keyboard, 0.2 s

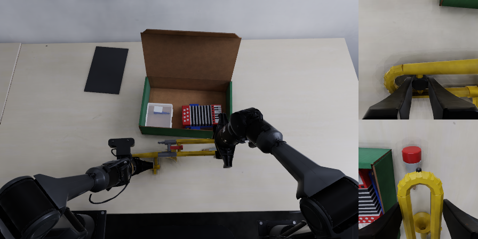R 113 803 245, -20 98 1, 4 2 -100, 55. L -173 888 210, -2 94 33, 100 0 5, 22. Camera 911, -1 92 39, 100 1 0

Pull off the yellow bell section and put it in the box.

R> a6 r11 w26 e1 x41 L> x22
